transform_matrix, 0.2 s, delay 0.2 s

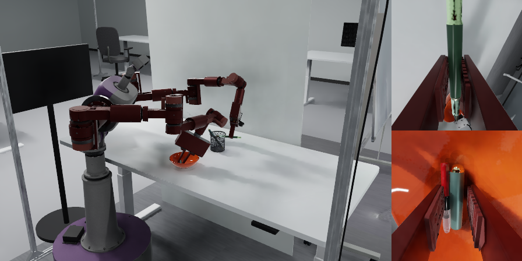R 356 -4 27, -49 -10 -87, 85 15 -50, 19. L 608 84 145, -17 -58 -80, -5 -80 59, 10. Camera 602 -1715 827, -9 93 -34, 99 10 0
right matrix: -0.181 0.854 -0.488 0.356 0.983 0.153 -0.097 -0.004 -0.008 -0.498 -0.867 0.027; gripper: 0.019
left matrix: 0.985 -0.046 -0.166 0.608 -0.135 -0.803 -0.580 0.084 -0.107 0.594 -0.797 0.145; gripper: 0.010

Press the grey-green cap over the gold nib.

right matrix: -0.188 0.853 -0.487 0.355 0.982 0.159 -0.101 -0.004 -0.009 -0.498 -0.867 0.025; gripper: 0.000
left matrix: 0.985 -0.046 -0.167 0.608 -0.136 -0.803 -0.579 0.084 -0.108 0.594 -0.798 0.145; gripper: 0.000
